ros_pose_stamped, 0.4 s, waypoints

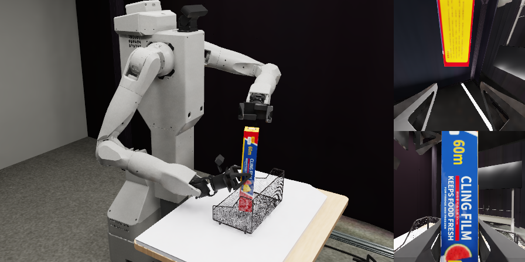R 551 -310 199, 87 28 42, 31 -95 0, 51. L 540 -249 408, 32 -95 0, 95 32 -3, 87. Base. Camera 1043 -1600 871, -46 82 -34, 87 49 0
right_pose: {position: {x: 0.5513, y: -0.3102, z: 0.1987}, orientation: {x: -0.534, y: -0.086, z: -0.831, w: 0.129}}
right_gripper: {position: 0.0506}
left_pose: {position: {x: 0.5398, y: -0.2489, z: 0.4081}, orientation: {x: 0.402, y: 0.581, z: -0.421, w: 0.568}}
left_gripper: {position: 0.0869}
base: {forward: 0.0000, left: 0.0000, turn_left: 0.000}

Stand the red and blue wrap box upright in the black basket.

right_pose: {position: {x: 0.5505, y: -0.3105, z: 0.1842}, orientation: {x: -0.536, y: -0.086, z: -0.830, w: 0.131}}
right_gripper: {position: 0.0100}
left_pose: {position: {x: 0.5372, y: -0.2411, z: 0.4087}, orientation: {x: 0.404, y: 0.582, z: -0.419, w: 0.567}}
left_gripper: {position: 0.0877}
base: {forward: -0.0001, left: -0.0001, turn_left: -0.001}
